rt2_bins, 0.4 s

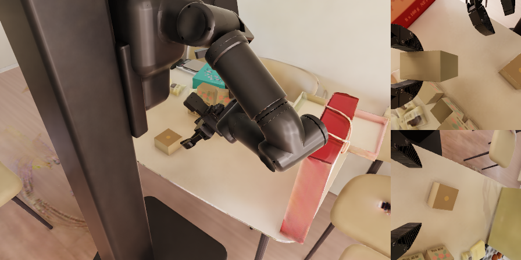R 155 -38 148, 9 70 -71, 96 12 23, 99. L 384 -75 227, -14 -25 -96, 69 67 -28, 51. Camera -519 -587 905, 61 47 -65, 61 -79 0

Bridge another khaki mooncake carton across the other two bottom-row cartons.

0 132 159 105 131 148 112 15 149 136 118 127 101 76 138
